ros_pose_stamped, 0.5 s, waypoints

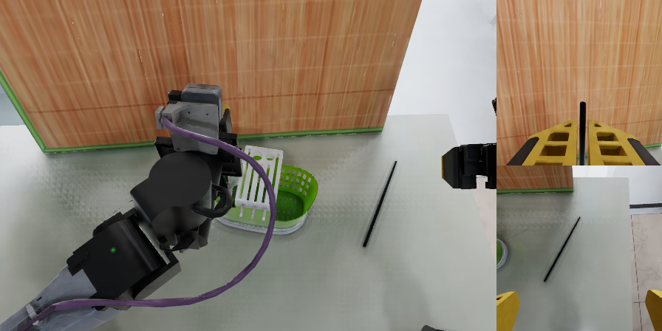R 275 -358 315, 49 -2 -87, -1 -100 1, 93. L 332 57 422, 98 -18 -9, -17 -98 4, 3. Camera 32 22 849, 44 -2 -90, -5 -100 -1
right_pose: {position: {x: 0.2749, y: -0.3577, z: 0.3151}, orientation: {x: 0.968, y: -0.005, z: 0.252, w: 0.008}}
right_gripper: {position: 0.0930}
left_pose: {position: {x: 0.3318, y: 0.0571, z: 0.4223}, orientation: {x: 0.736, y: -0.050, z: 0.671, w: 0.075}}
left_gripper: {position: 0.0034}

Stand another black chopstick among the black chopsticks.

right_pose: {position: {x: 0.2747, y: -0.3577, z: 0.3152}, orientation: {x: 0.968, y: -0.005, z: 0.252, w: 0.008}}
left_pose: {position: {x: 0.3322, y: 0.0545, z: 0.2942}, orientation: {x: 0.731, y: -0.044, z: 0.676, w: 0.082}}
left_gripper: {position: 0.0000}
